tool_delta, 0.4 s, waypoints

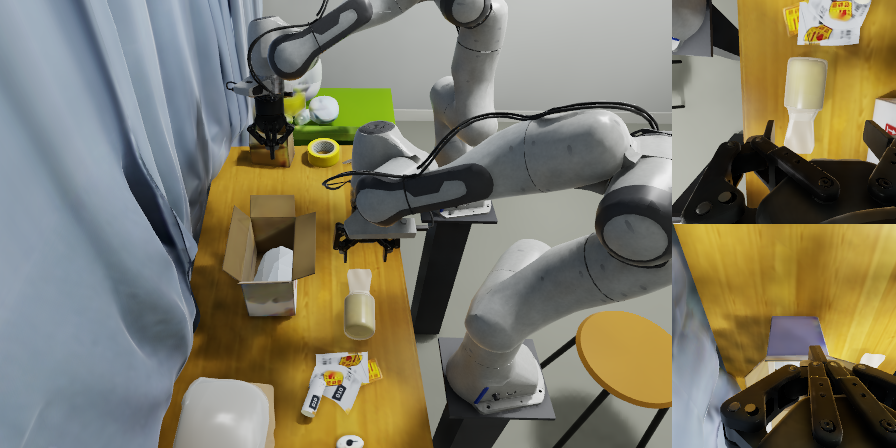R -174 815 1042, 1 94 -33, 100 0 3, 1. L 67 861 705, -3 99 -13, -100 -3 -5, 87. Camera 1084, 0 72 69, 100 0 0

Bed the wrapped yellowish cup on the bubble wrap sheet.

R498493500500499501499 L482504509502505514500
